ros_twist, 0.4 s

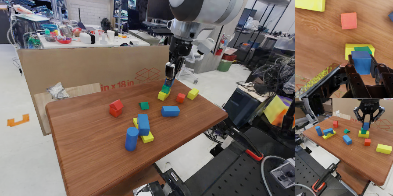R 626 -96 81, 1 0 -100, -46 89 0, 29. Camera 278 298 333, 63 -53 -57, -54 -82 17

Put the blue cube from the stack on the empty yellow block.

twist: {linear: {x: -0.009, y: -0.019, z: 0.074}, angular: {x: -0.01, y: 0.02, z: 0.00}}
gripper: {position: 0.000}
